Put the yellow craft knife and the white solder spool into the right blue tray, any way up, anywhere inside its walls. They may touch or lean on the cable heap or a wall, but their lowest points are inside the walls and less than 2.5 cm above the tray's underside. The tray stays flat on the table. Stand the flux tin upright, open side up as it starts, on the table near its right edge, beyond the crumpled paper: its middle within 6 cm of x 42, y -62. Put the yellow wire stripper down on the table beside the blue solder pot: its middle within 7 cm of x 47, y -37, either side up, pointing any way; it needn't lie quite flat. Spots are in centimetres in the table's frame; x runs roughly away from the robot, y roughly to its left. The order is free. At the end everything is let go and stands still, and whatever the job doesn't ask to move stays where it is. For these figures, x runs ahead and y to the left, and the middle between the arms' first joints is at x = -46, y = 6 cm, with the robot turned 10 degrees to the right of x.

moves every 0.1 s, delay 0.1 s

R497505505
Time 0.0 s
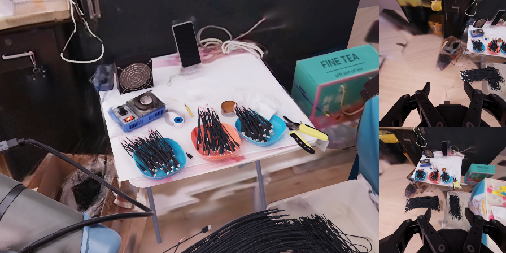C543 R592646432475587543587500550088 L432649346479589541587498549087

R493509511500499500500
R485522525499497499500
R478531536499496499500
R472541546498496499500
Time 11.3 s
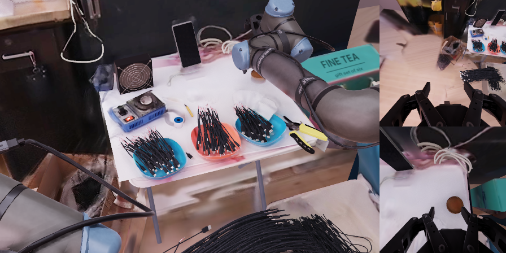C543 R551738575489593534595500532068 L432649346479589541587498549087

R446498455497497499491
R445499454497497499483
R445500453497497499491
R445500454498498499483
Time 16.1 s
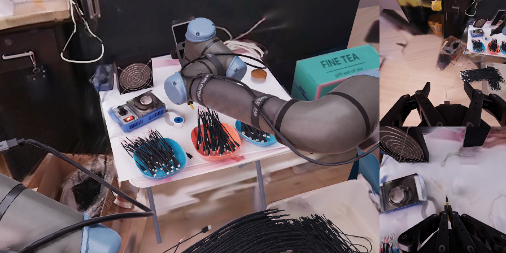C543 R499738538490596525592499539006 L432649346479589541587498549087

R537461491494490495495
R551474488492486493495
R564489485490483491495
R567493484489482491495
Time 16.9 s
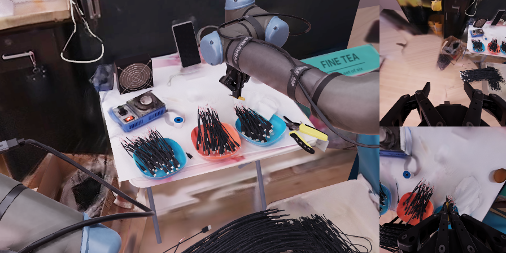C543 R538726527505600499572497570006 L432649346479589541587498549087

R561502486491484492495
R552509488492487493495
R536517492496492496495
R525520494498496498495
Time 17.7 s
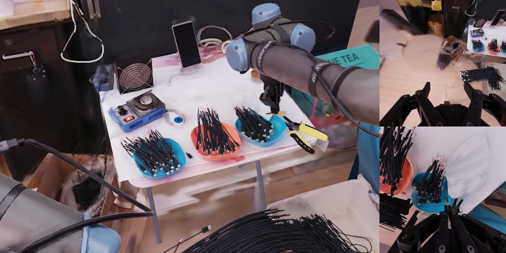C543 R565735519518598488555500584006 L432649346479589541587498549087

R500497501
R500497501
R500498501
hold
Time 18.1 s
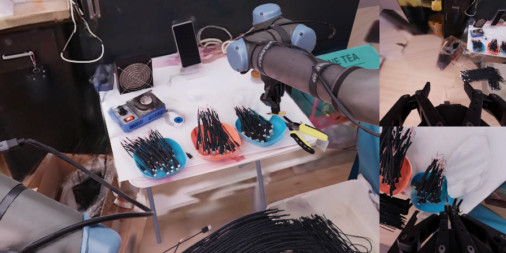C543 R565735519517598488555500584006 L432649346479589541587498549087

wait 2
R499508500
R498517500
R498522499
R499522498
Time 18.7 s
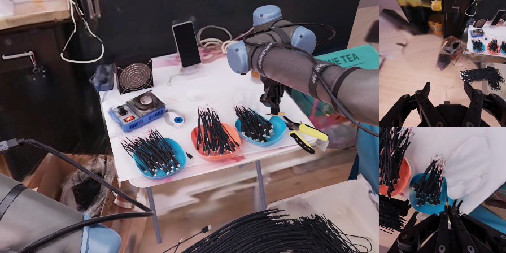C543 R565737520517598489555500584006 L432649346479589541587498549087

R499514498
R499509498
R499504499499500499514
R499504499499500499509
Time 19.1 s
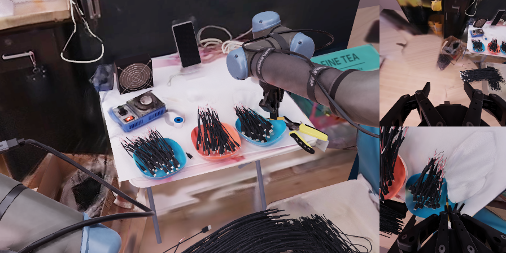C543 R565741520517598489555500584006 L432649346479589541587498549087

R500503499499500500509
hold
hold
hold
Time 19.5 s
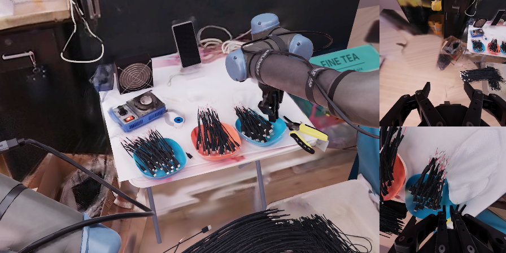C543 R564743519517598488555501584014 L432649346479589541587498549087

hold
hold
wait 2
R499493500
R499486500
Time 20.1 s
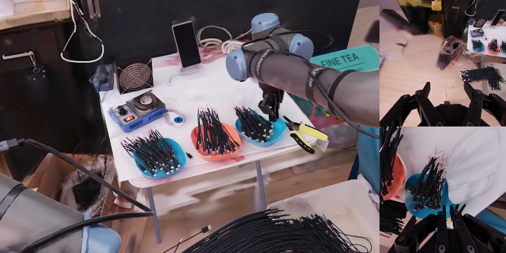C543 R564742519517598488555501584014 L432649346479589541587498549087

R492471500501498502500
R484461500502496504500
R463466500503491509509
R448478500503486512509
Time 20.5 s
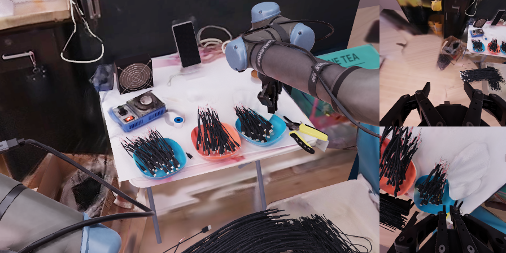C543 R561732520514598490552501585015 L432649346479589541587498549087

R434491500504482516516
R430494500505481517508
R428499499505481518515
R428501498504480518508
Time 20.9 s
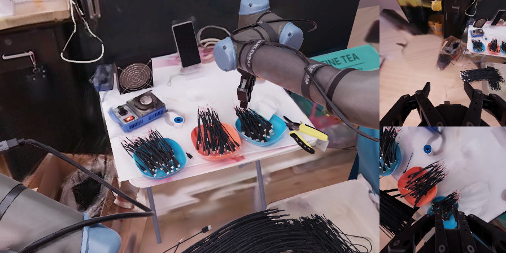C543 R538728521496600497532504595031 L432649346479589541587498549087

R428503498504480518515
R428501499504481517508
R436506499504484514512
R443511499503487512505
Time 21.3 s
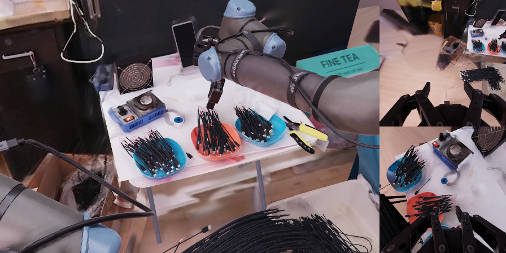C543 R512728521474597499507502600047 L432649346479589541587498549087

R458518498502492507505
R468520499501496504500
R482518499
R488513499
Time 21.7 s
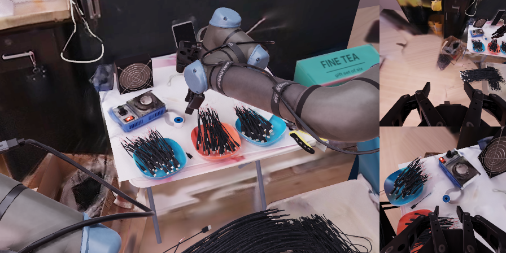C543 R497734522466594499498500600051 L432649346479589541587498549087

R494507499
R497504499
R499502499
R499502499
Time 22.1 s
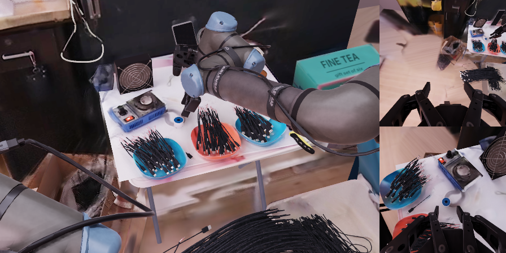C543 R495736522466594499497500600051 L432649346479589541587498549087

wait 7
R494506499
R488512498
R486523498
R489529499
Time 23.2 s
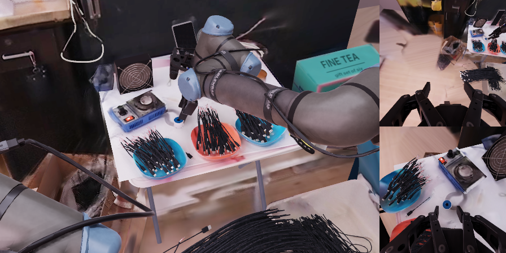C543 R492739521466594499497500600051 L432649346479589541587498549087

R495525500
R498517499
R500507500
R500504500
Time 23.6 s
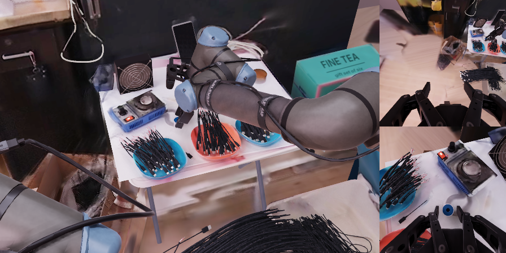C543 R490747521466594499497500600051 L432649346479589541587498549087

hold
hold
R500500500500499500460
R500500500500499500460
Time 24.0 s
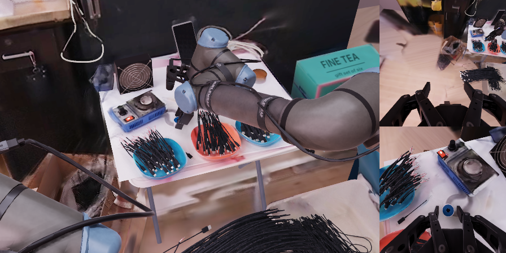C543 R490748521466594499497500600051 L432649346479589541587498549087

R500500500500500500460
R501500500500500500466
R501500500500500500468
R501500500500500500468
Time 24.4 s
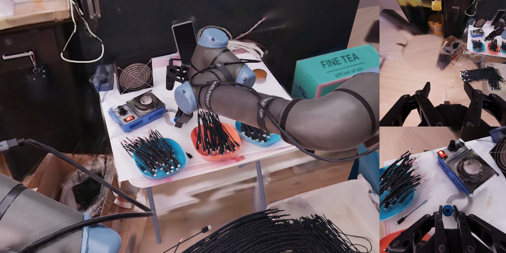C543 R490748521466594499497500600032 L432649346479589541587498549087

R501500500499500500468
R501493500
R501485500
R508466500501498498490
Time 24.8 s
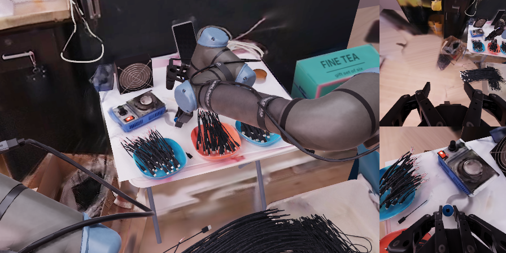C543 R490747521466594498497501600032 L432649346479589541587498549087

R514449501502497497490
R534450502504493491490
R550461502505490487490
R567478502506486483490
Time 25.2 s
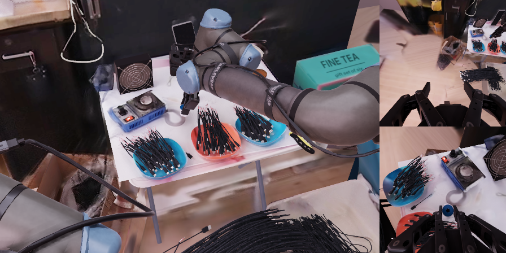C543 R498733520473596499491499600032 L432649346479589541587498549087

R573489501507484482490
R576496501507483481490
R576496501507483480490
R575496502507484480490
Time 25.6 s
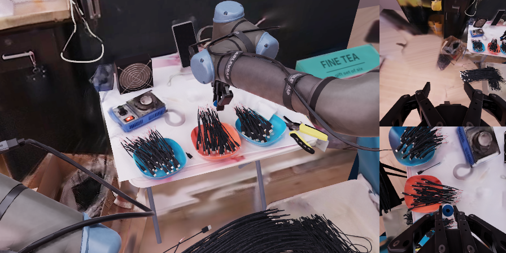C543 R524730520497600503471496596032 L432649346479589541587498549087

R576497501507484481490
R569498501506486483490
R563499501505487485490
R547506502504491489490
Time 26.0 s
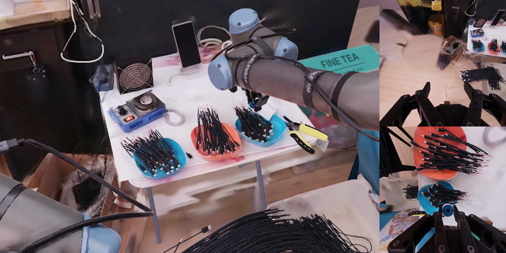C543 R551730519519597512452499588032 L432649346479589541587498549087

R538511501503494494490
R522512501501498498490
R514508501
R505503501
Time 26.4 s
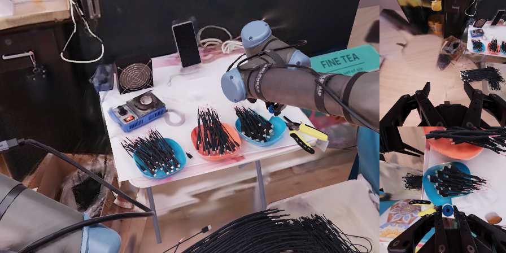C543 R563734519526595516446500584032 L432649346479589541587498549087

R503502500
hold
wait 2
R501508499
R501517499500499500490
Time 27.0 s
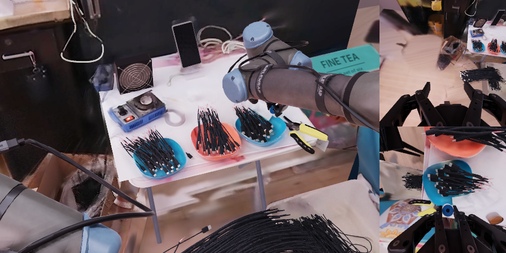C543 R564735519526595516446500584032 L432649346479589541587498549087

R501521499
R501518499
R501510499
R500505500
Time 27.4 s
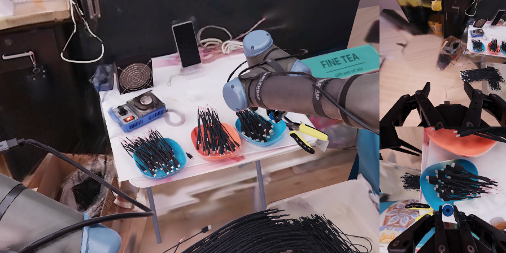C543 R564741519526595516446500584032 L432649346479589541587498549087

R500501500500500500514
R500501500500500500509
R500500500500500500509
hold
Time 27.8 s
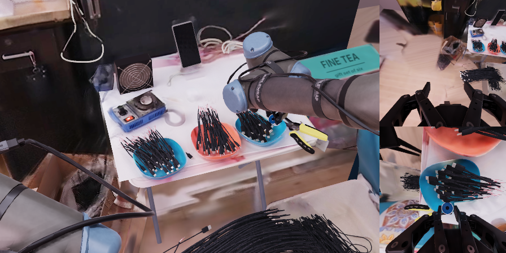C543 R564741519526595516446500584037 L432649346479589541587498549087

hold
hold
hold
R502493500500502501500
R504487499500504503500
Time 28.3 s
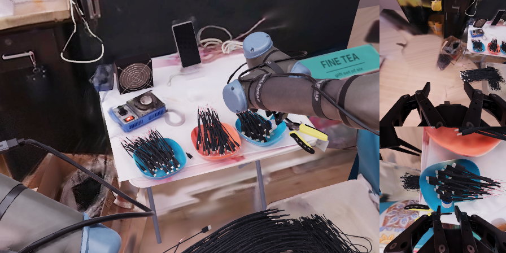C543 R565741519526595516446500584041 L432649346479589541587498549087

R514487497500515510500
R523491495500525516500
R530497493500532520500
R530497493500532520500
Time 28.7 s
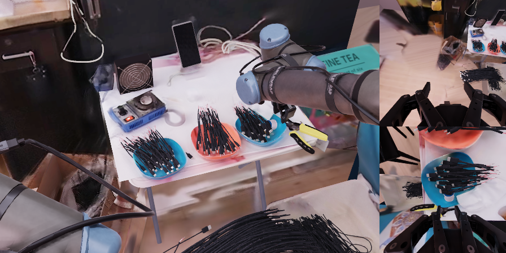C543 R570738517516598512465494594041 L432649346479589541587498549087

R530498493500531520500
R530498494500531520500
R530499493500532520505
R530499494500532520505
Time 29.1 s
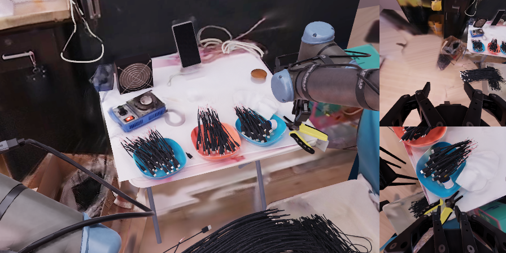C543 R581738514494599510507490599041 L432649346479589541587498549087

R529498494500532520506
R529498494500531520500
R522498495500524516500
R516498496500516511500
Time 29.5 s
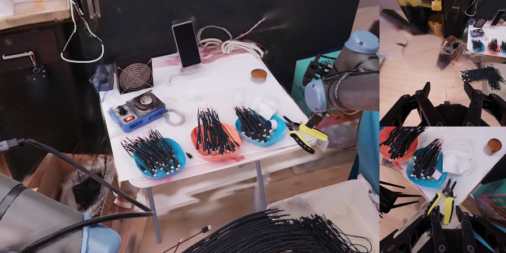C543 R592738512475595517547497588047 L432649346479589541587498549087

R507498499500507505500
R504498499500503502500
hold
hold
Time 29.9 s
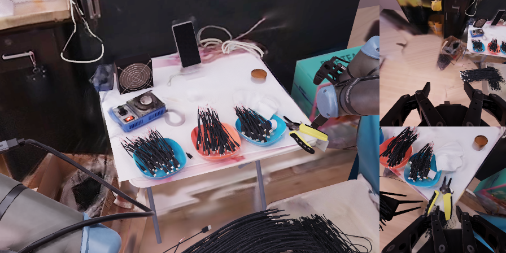C543 R594738511470593520556500583047 L432649346479589541587498549087

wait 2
R495505504
R490512509
R488524510
R490531508
R495526504
R497518502
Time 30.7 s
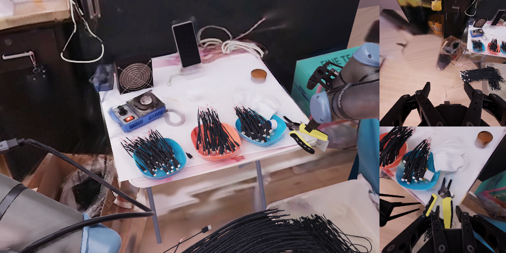C543 R591745514470593520556500583047 L432649346479589541587498549087

R499508500
R500506499
R500503499
R499503499
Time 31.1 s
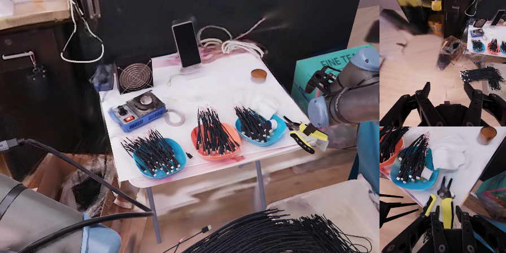C543 R591748515470593520556500583047 L432649346479589541587498549087

R499503500500500500460
R499503500500500500460
R500502499499500500460
R500501499499500500471
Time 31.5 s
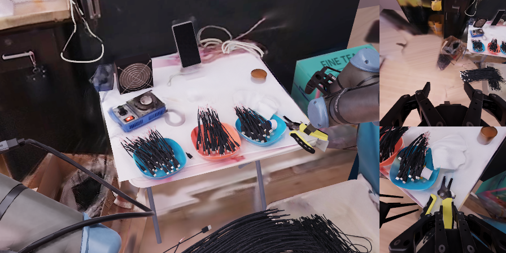C543 R591749515470593520556500583028 L432649346479589541587498549087

R500501499499500500473
R500501500500500500473
R500501500500500500473
R500492500
R500484500
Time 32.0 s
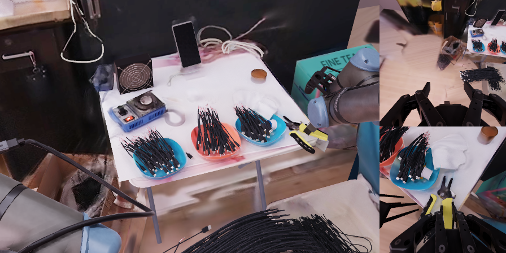C543 R591749515470593520556500583027 L432649346479589541587498549087

R500463500
R499447502
R488448507
R477459513501502500490
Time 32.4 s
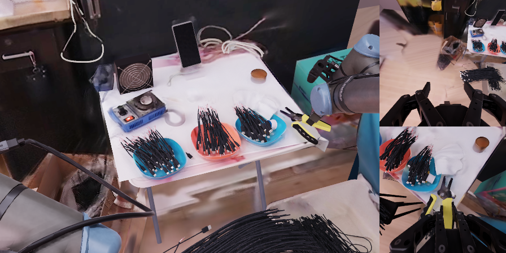C543 R591736514470594519556501583027 L432649346479589541587498549087

R455478523501504500490
R442488529501505500490
R431498533500505500490
R431499533500506500490
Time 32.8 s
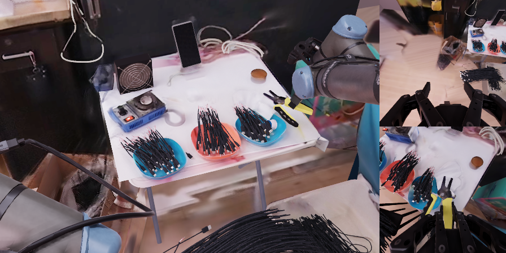C543 R574729523471593521560500580027 L432649346479589541587498549087

R430499534500506500490
R430499534501506500490
R430500534500505500490
R430500534500506500490
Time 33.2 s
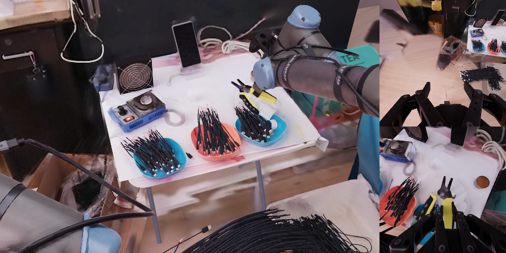C543 R549728536473594523566500575027 L432649346479589541587498549087

R430500534500506500490
R430500534501506500490
R436508531500505500490
R443516528500504500490
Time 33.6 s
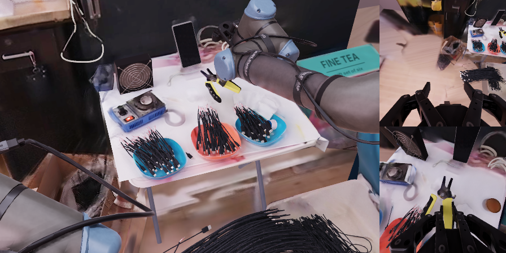C543 R527729548475594525571500571027 L432649346479589541587498549087

R461526519
R473530512
R488525505
R492516504
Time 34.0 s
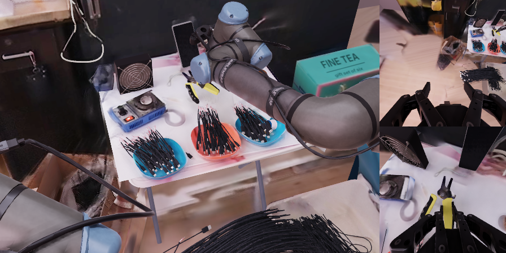C543 R511738556476594526573500568027 L432649346479589541587498549087

R497506502
R498502502
R499499501
hold
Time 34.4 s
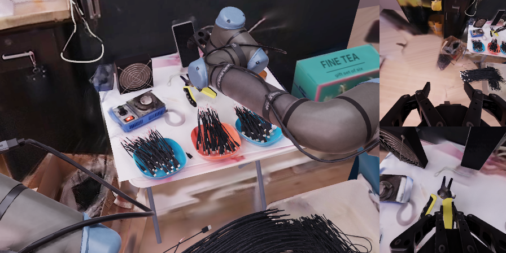C543 R509741557476594526573500568027 L432649346479589541587498549087

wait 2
R499508500
R499517500
R499521500
R500518500
R500510500
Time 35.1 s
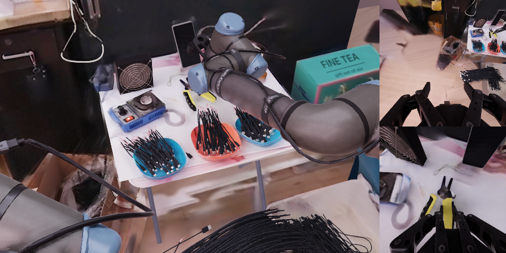C543 R509746557476593526573500568027 L432649346479589541587498549087

R500506500
R500502500500501500515
R500501500500501500515
R500500500500500500515
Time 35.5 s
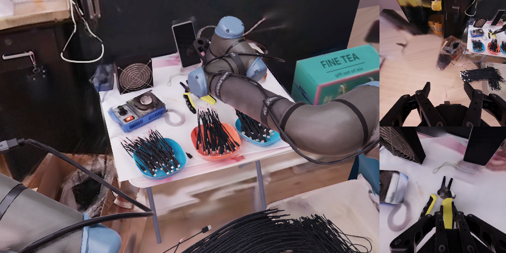C543 R509748557476594526573500568030 L432649346479589541587498549087

R499498500500500500508
hold
hold
hold
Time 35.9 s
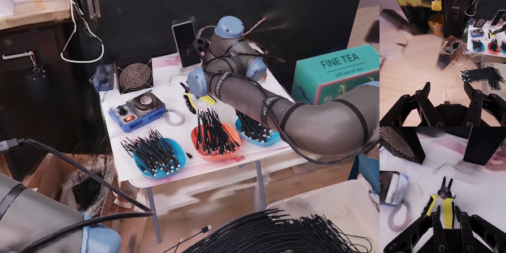C543 R509748557476594526574500568042 L432649346479589541587498549087

R500494500
R500488500
R503471497500500500506
R505457495501500501506
R512455486501500501526
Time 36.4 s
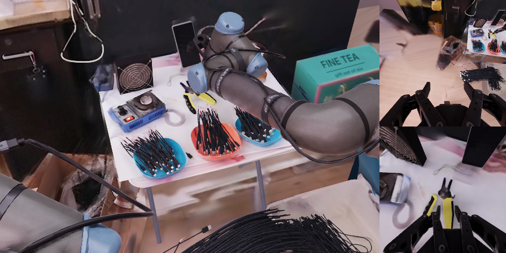C543 R510742556476594526574500568045 L432649346479589541587498549087

R517462480500500500521
R519472478500500500534
R517477481500500500521
R513486487500500501519
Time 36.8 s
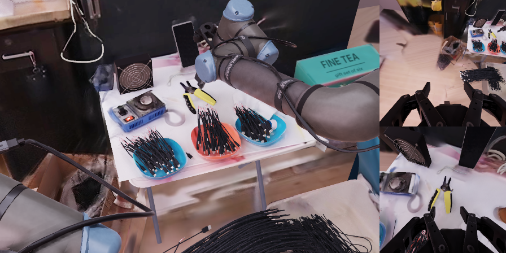C543 R515730549476594526573500568074 L432649346479589541587498549087

R509489492500500500508
R504495498501500500505
R502496500
R500498500
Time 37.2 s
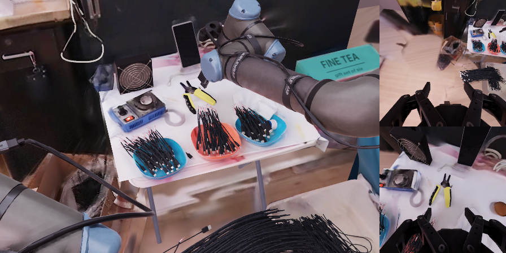C543 R518728546476594526573500568088 L432649346479589541587498549087

R500497500
R500498500
R500497500
R500498500
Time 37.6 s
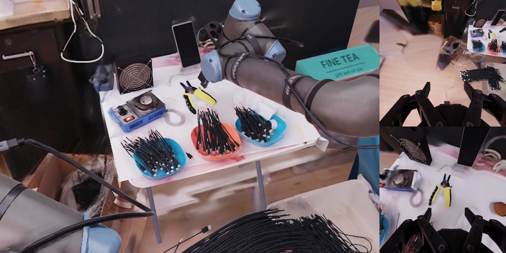C543 R518727546476593526573500568088 L432649346479589541587498549087

hold
hold
hold
hold
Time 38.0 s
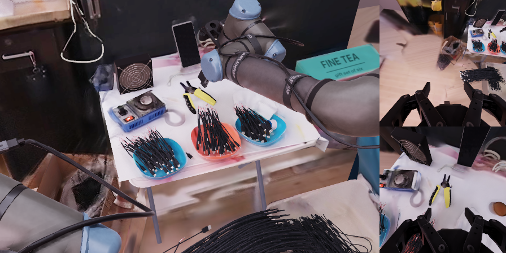C543 R518727546476593526573500568088 L432649346479589541587498549087

hold
hold
hold
hold
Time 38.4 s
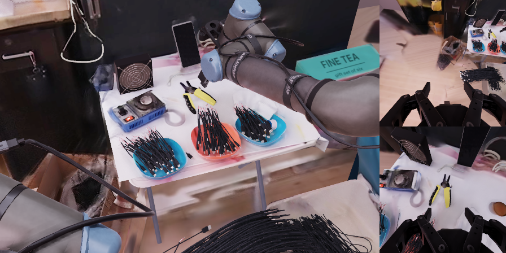C543 R518727546476593527573500568088 L432649346479589541587498549087

hold
hold
hold
hold
